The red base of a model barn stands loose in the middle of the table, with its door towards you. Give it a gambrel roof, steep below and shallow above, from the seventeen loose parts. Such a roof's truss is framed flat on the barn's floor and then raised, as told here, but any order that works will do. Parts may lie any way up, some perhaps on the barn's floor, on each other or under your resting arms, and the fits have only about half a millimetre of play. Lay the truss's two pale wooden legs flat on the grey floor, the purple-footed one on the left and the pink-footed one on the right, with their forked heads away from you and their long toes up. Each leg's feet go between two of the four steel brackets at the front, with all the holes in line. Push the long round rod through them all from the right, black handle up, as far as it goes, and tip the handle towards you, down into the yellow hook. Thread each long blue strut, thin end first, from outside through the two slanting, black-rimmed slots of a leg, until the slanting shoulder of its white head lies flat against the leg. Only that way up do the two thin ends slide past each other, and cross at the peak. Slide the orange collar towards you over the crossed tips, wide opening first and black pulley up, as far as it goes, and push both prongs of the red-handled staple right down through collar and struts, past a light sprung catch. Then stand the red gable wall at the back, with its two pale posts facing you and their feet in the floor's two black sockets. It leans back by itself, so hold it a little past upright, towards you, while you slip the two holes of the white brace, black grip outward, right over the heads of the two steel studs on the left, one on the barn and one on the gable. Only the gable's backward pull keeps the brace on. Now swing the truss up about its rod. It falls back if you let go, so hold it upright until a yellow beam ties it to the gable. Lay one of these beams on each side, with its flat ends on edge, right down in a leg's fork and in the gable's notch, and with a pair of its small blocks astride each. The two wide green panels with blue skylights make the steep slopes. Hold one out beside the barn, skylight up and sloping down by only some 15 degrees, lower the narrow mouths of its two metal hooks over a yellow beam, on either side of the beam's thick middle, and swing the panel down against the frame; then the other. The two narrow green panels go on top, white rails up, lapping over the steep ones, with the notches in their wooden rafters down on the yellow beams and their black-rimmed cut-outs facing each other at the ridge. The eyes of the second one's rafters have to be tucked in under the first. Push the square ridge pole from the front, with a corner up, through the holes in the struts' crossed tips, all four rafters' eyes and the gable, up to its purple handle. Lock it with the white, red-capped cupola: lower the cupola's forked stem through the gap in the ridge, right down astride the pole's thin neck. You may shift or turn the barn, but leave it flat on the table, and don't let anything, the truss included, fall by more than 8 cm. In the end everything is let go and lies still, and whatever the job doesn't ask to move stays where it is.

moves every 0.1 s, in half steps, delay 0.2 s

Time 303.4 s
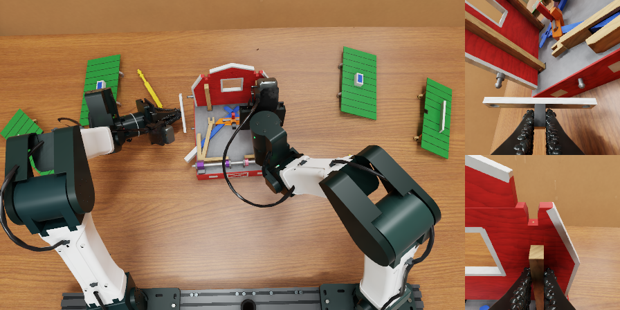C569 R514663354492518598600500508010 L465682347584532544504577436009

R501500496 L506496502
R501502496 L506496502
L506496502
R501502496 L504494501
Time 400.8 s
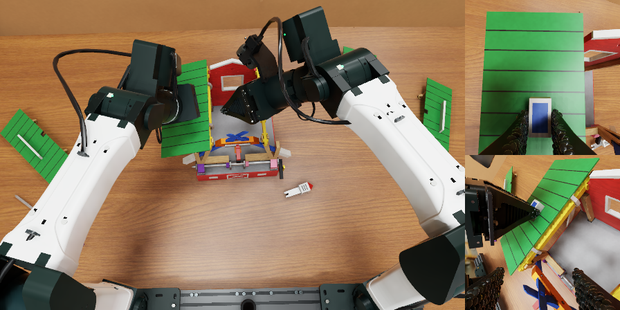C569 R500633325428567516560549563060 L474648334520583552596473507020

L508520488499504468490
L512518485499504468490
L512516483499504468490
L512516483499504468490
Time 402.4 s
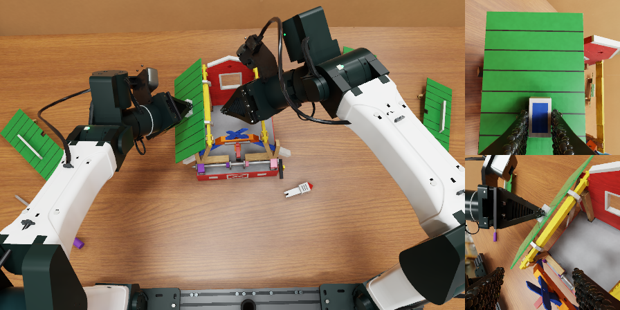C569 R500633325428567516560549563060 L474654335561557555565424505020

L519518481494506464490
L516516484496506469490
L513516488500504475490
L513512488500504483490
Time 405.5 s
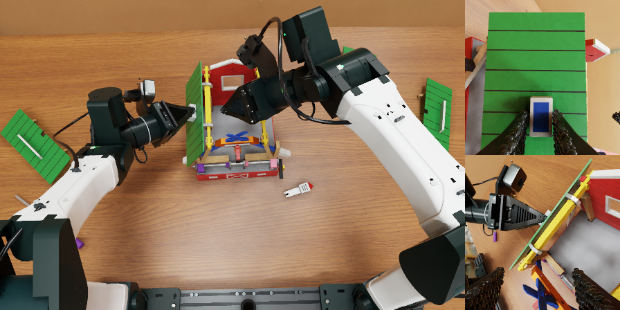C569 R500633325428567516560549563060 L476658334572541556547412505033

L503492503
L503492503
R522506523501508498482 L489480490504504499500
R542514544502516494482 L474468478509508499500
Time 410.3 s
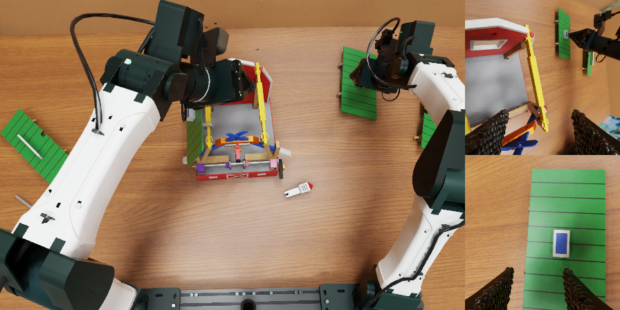C569 R585679371485584553597524490043 L502631332559573535580442486059

R538516507499510496500
R534512506499508496500
R530512504498508495500
R528512504498508495500
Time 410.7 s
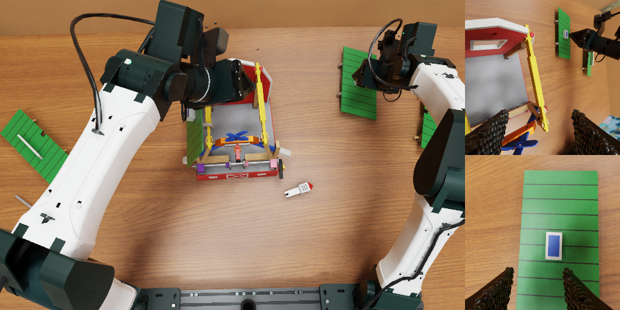C569 R587680372486583554597523488043 L502631332559573535580442486059

R528512506498508495500
R524510504498506495500
R516504503
R508500501
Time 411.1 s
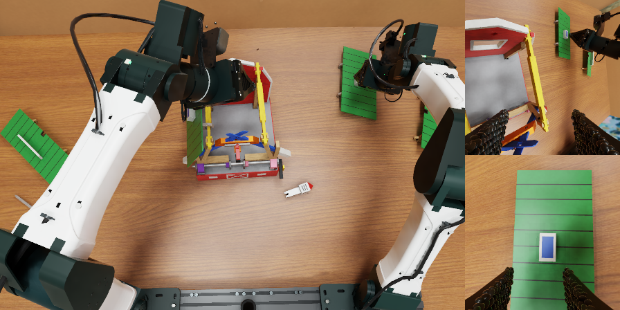C569 R590681372489584553597522486043 L502631332559573535580442486059

hold
hold
hold
hold
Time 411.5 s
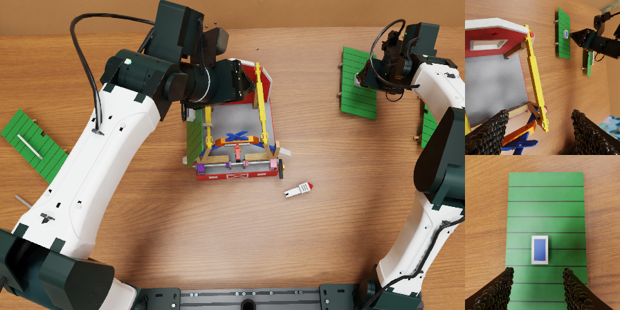C569 R591681373490584553597521485043 L502631332559573535580442486059

R495514507
R491524514
R491526514
R488526515
R487518519
R487514519
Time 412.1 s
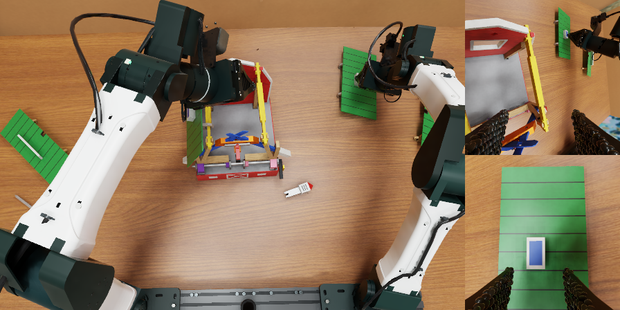C569 R591686373490585552597521484043 L502631332559573535580442486059

R486510514
R486510514
R486510516
R485512518
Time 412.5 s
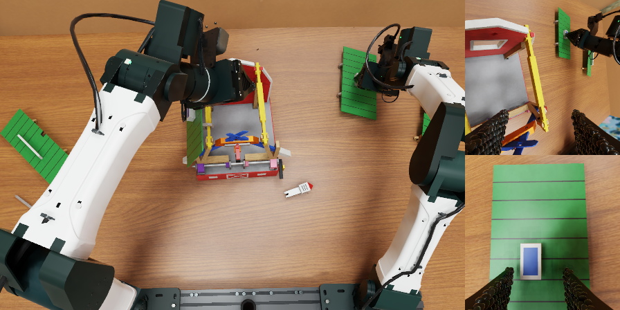C569 R592688375491585552596520483043 L502631332559573535580442486059

R484514516
R483510513
R481504510
R482498509
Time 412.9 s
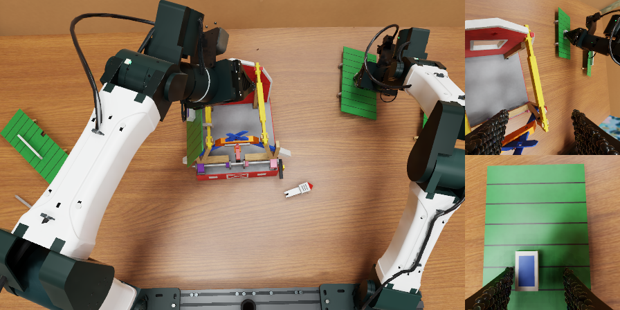C569 R592690376491585552596520483043 L502631332559573535580442486059

R480496508
R480498508
R482498504
R489500502
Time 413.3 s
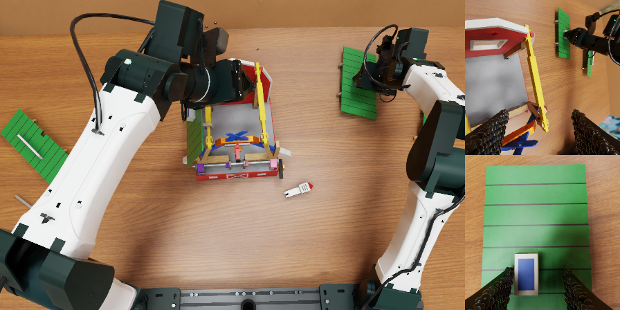C569 R591690377491584553596520484043 L502631332559573535580442486059

R496500501
hold
R500500500500500500466
R500500500500500500466
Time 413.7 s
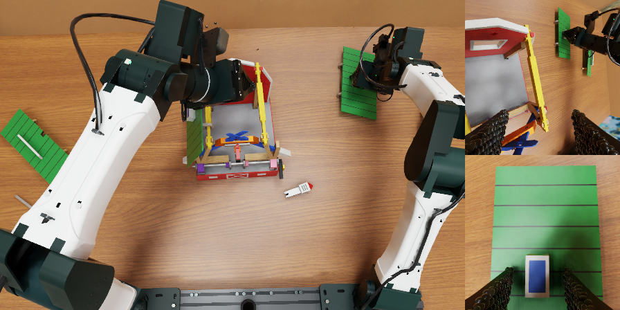C569 R590690378491584553597521485043 L502631332559573535580442486059

R500500500500500500484
R501502498500500500490
R501500498500498500490
R501500498500498500490
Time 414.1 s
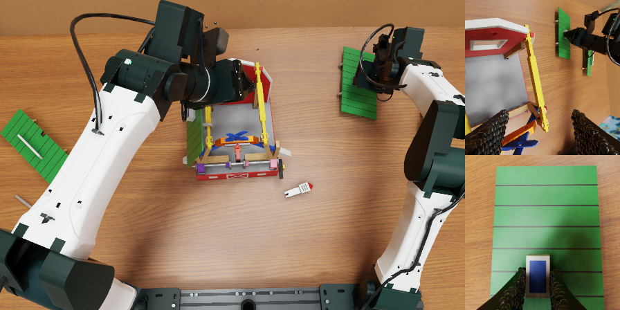C569 R590690378491584553597521484020 L502631332559573535580442486059

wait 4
R501478498
R501456498501500498490
R484422498504500499490
R466394501509500499490
R437364499516498497490
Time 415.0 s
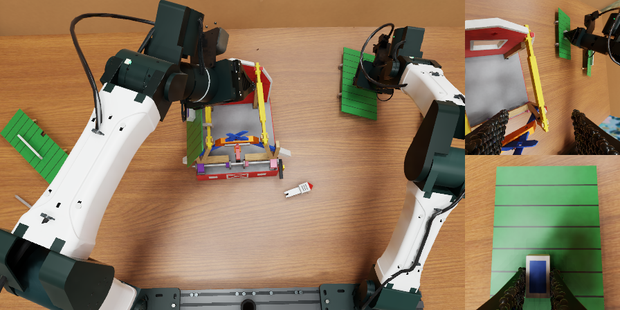C569 R590690376490586551597521484020 L502631332559573535580442486059

R445368510520498497490
R436362501522498499490
R428374483517498500490
R416376468515498501490
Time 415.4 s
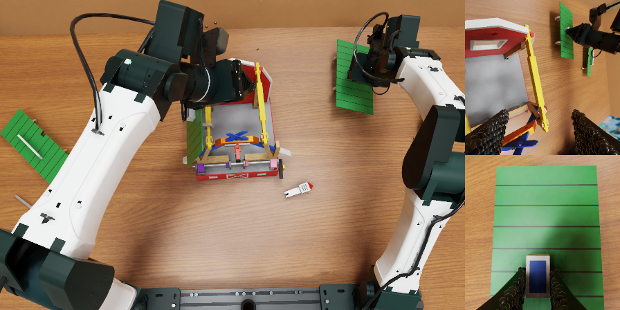C569 R580677377489583555597520488020 L502631332559573535580442486059

R400372458515496501490
R400368454516496502490
R405374445514496503490
R409384438513498505490
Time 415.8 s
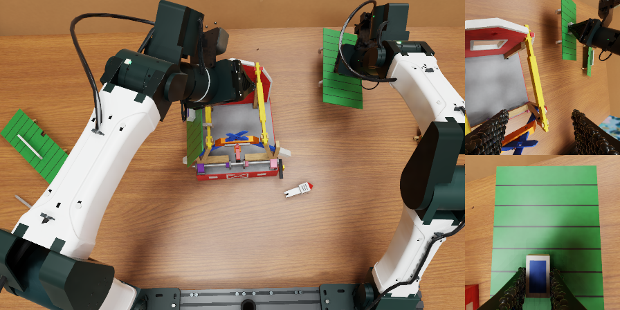C569 R565663372487581557598520494020 L502631332559573535580442486059

R422400439511498504490
R434414441509500505490
R443422444509500505490
R465440460507504505490
